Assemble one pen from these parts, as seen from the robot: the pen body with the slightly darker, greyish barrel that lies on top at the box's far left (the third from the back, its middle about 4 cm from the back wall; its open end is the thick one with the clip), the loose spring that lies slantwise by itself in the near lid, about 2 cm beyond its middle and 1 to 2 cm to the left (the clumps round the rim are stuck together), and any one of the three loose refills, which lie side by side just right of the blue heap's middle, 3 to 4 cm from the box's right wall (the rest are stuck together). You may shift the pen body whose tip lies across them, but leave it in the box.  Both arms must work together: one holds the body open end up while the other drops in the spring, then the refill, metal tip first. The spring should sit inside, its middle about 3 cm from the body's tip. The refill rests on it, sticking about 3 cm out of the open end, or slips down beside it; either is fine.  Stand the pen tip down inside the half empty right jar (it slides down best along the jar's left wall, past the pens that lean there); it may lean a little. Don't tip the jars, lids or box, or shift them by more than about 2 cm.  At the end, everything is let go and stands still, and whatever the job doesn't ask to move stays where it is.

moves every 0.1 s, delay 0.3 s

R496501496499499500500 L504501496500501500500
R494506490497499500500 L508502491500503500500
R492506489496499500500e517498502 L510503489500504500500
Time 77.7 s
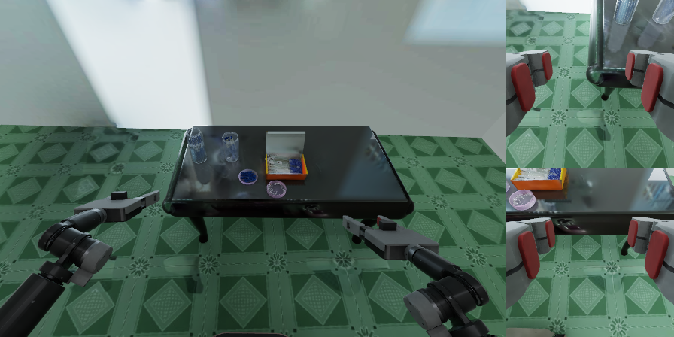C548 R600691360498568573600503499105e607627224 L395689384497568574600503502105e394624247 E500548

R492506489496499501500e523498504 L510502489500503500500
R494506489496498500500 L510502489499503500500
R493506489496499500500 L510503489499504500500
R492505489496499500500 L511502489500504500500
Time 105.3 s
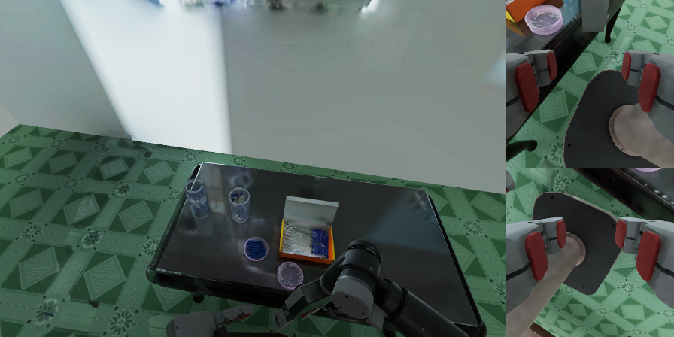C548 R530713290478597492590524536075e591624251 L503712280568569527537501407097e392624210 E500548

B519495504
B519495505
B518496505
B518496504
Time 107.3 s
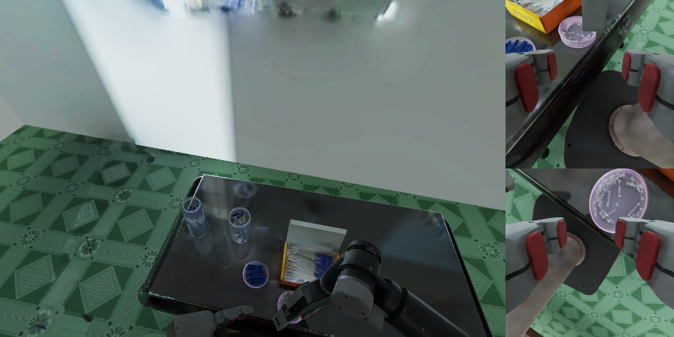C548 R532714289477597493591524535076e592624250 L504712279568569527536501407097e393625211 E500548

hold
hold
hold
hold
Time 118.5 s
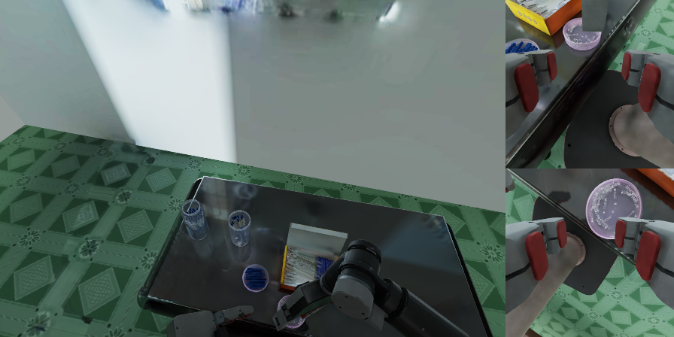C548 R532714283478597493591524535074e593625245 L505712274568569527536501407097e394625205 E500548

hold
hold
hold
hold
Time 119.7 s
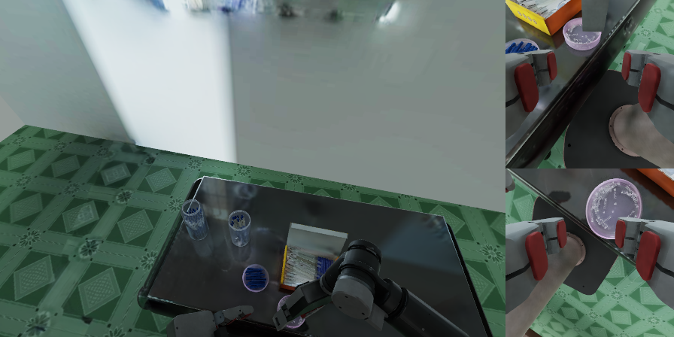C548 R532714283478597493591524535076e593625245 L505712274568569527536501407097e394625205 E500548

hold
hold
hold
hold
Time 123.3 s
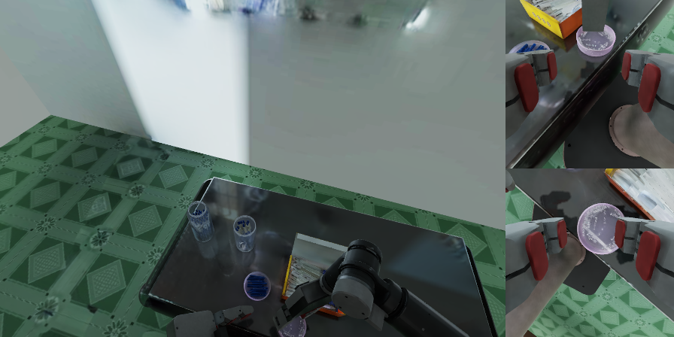C549 R532713287477597493591524533075e592623247 L504711277568569526535501406097e392624210 E500548

hold
hold
hold
hold
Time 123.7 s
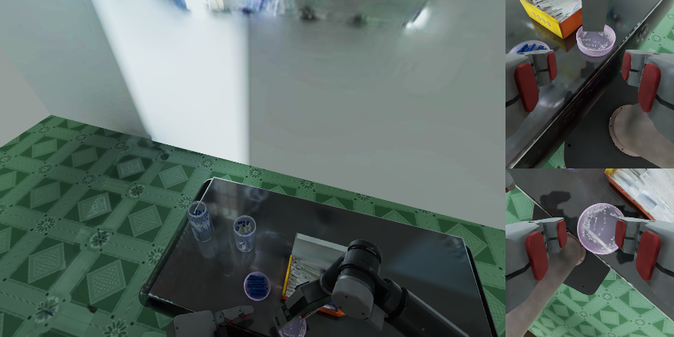C549 R532713287477597493591524533076e592623247 L504711277568569526535501406097e392624210 E500548

hold
hold
hold
hold
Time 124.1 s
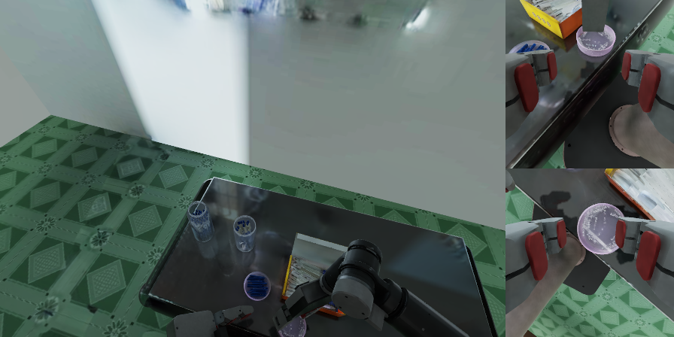C549 R532713287477597493591524533076e592623247 L504711277568569526535501406097e392624210 E500548

hold
hold
hold
hold
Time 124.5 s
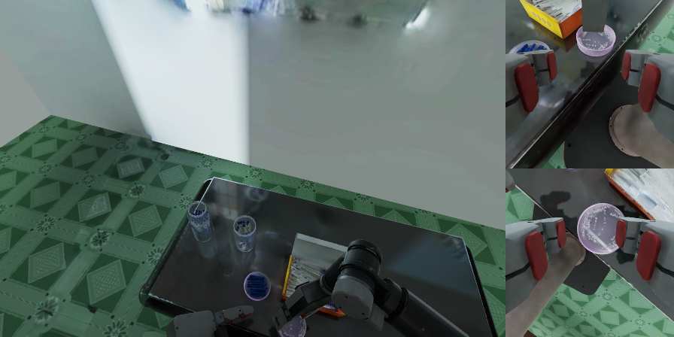C549 R532713287477597493591524533076e592623247 L504711277568569526535501406097e392624210 E500548

hold
hold
hold
hold
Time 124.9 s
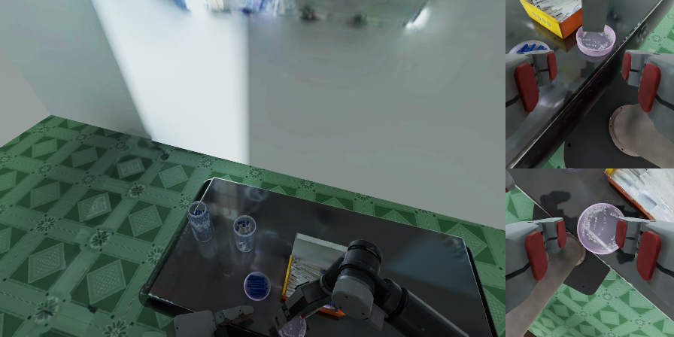C549 R532713287477597493591524533075e592623247 L504711277568569526535501406097e392624210 E500548

hold
hold
hold
hold
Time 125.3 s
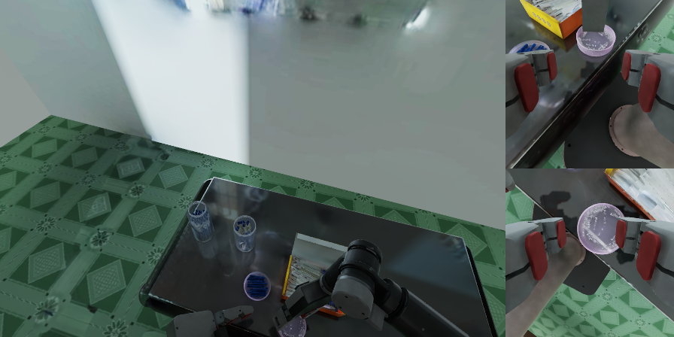C549 R532713287477597493591524533075e592623247 L504711277568569526535501406097e392624210 E500548

hold
hold
hold
hold
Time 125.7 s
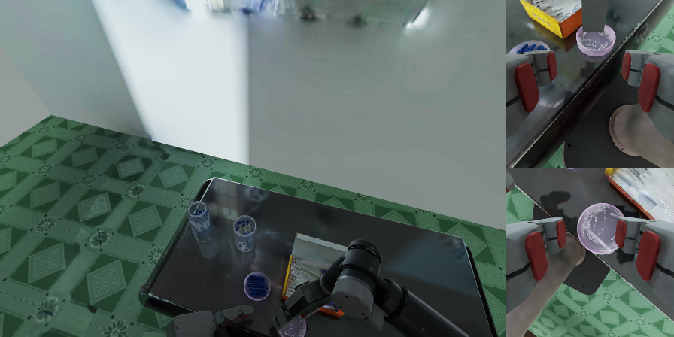C549 R532713287477597493591524533075e592623247 L504711277568569526535501406097e392624210 E500548

hold
hold
hold
hold
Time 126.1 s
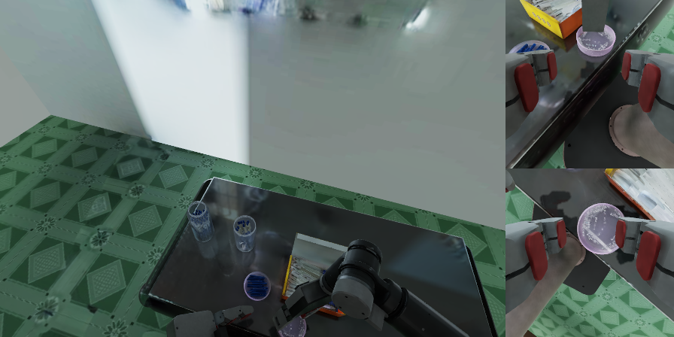C549 R532713287477597493591524533074e592623247 L504711277568569526535501406097e392624210 E500548

hold
hold
hold
hold
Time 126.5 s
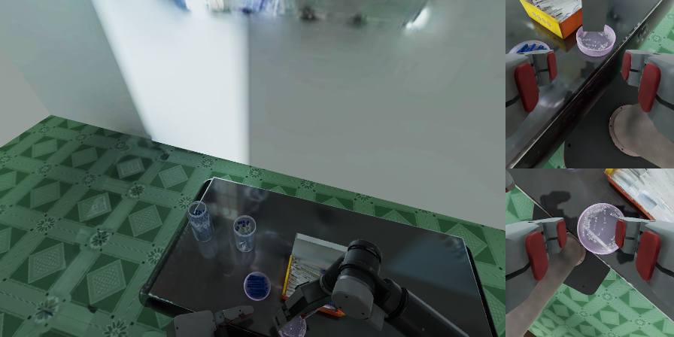C549 R532713287477597493591524533074e592623247 L504711277568569526535501406097e392624210 E500548

hold
hold
hold
hold
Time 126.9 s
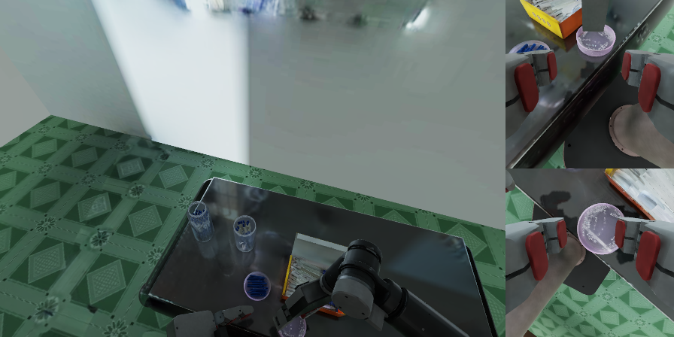C549 R532713287477597493591524533075e592623247 L504711277568569526535501406097e392624210 E500548

hold
hold
hold
hold
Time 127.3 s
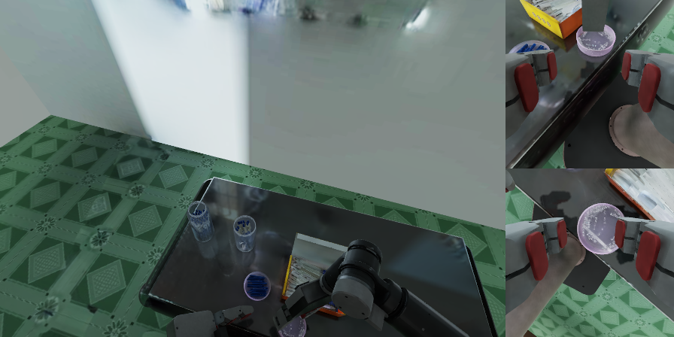C549 R532713287477597493591524533076e592623247 L504711277568569526535501406097e392624210 E500548

hold
hold
hold
hold
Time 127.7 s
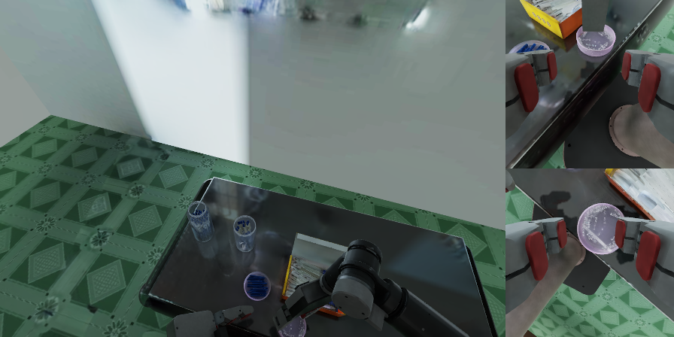C549 R532713287477597493591524533075e592623247 L504711277568569526535501406097e392624210 E500548

hold
hold
hold
hold
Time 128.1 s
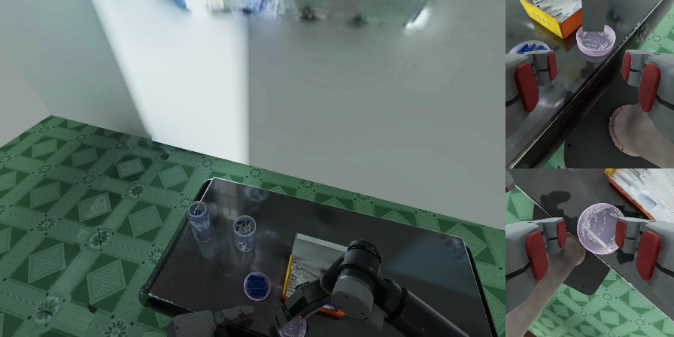C549 R532713287477597493591524533076e592623247 L504711277568569526535501406097e392624210 E500548

hold
hold
hold
hold
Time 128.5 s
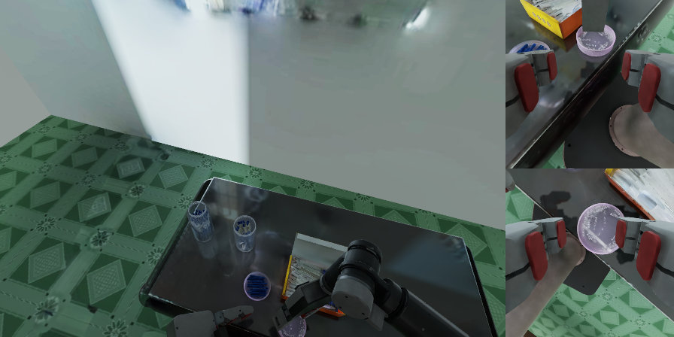C549 R532713287477597493591524533076e592623247 L504711277568569526535501406097e392624210 E500548

hold
hold
hold
hold
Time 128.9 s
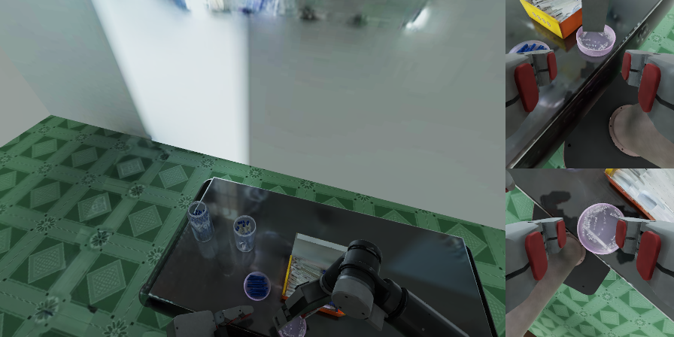C549 R532713287477597493591524533075e592623247 L504711277568569526535501406097e392624210 E500548

hold
R500504499499500501464 L505501502500501500500
R501508498498499501465 L511503503
R502509497497498501500 L513504503
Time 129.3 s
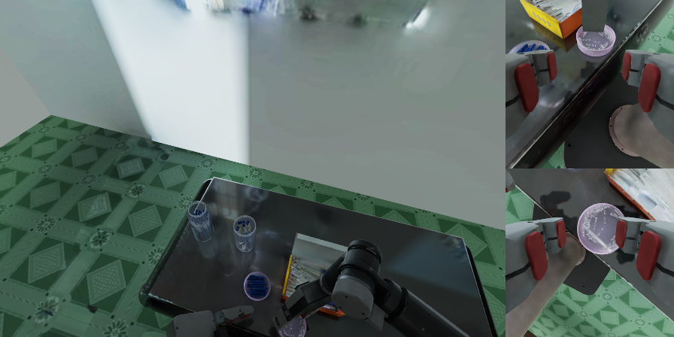C549 R532713287477597493591524533075e592623247 L504711277568569526535501406097e393624211 E500548

R501508497497499502500 L513504503500501500500
R502509498498499501500 L514503504
R502509498497499501500e510497510 L514503505
R501506499e511497511 L509502503
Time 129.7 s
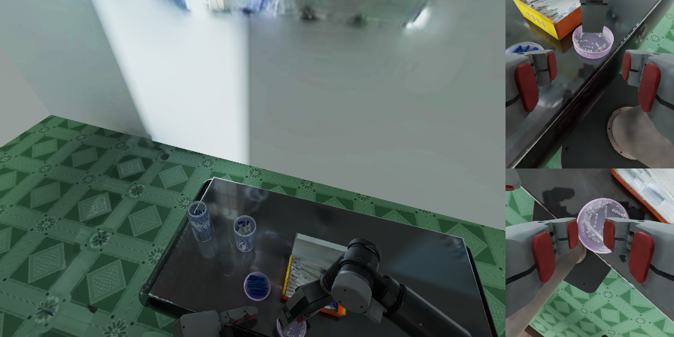C549 R532716285475596489590527534039e593623248 L509713278568569524533500406097e396625212 E500548

R503506500499499500470 L508502503500501499506
R502508498498498501468 L512503503500501499506e516500500
R502509497497499502500 L513504504e521500497
R502509498497499501507 L513503503
